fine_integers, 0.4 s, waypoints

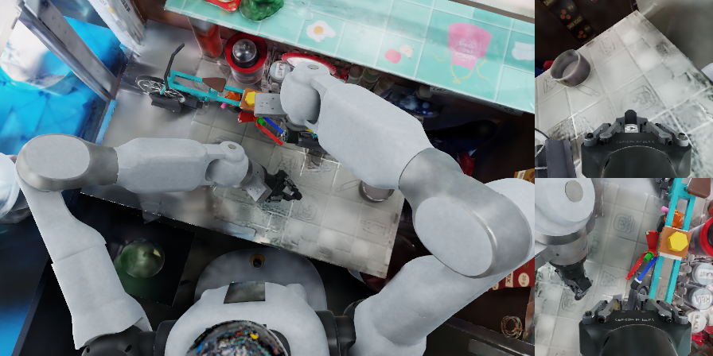R 438 -109 232, 9 6 -99, 99 -12 8, 24. L 308 -134 45, -16 -59 -79, -67 66 -35, 19. Camera 160 -41 1182, 17 -1 -98, -6 -100 0
43785,-10939,23211,23336,20799,1695,2439,30845,-13386,4510,8975,-25064,7474,1943

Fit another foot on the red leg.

43787,-10964,23205,23342,20788,1684,2432,36697,-13492,5781,6678,-26334,12699,604
